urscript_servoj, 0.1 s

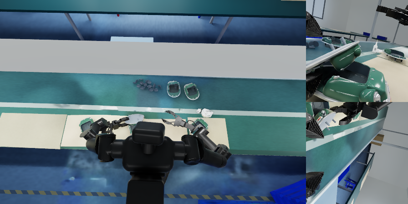R joints 15 -55 30 -97 -15 -39 21, 303 -112 261, 43 89 -14, 88 -37 28, 62. L joints -14 40 -41 -41 -95 -54 65, 285 220 90, 38 -90 -20, -33 7 -94, 68. Camera -33 -22 1506, 34 1 -94, 3 -100 0
servoj([0.2663, -0.9578, 0.5322, -1.6957, -0.2593, -0.6805, 0.3740]) # right
rq_move(106) # right
servoj([-0.2482, 0.6967, -0.7178, -0.7115, -1.6555, -0.9452, 1.1316]) # left
rq_move(91) # left

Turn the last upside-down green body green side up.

rq_move(104) # right
servoj([-0.2511, 0.6876, -0.7117, -0.7152, -1.6452, -0.9431, 1.1156]) # left
